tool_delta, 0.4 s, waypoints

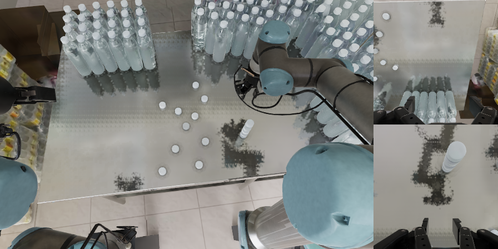R 226 750 471, 0 100 0, -99 0 -11, 42. L -369 453 279, -5 88 46, -99 0 -10, 87. Camera 866, -2 91 42, 100 2 0

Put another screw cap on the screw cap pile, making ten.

R380469585500500500499
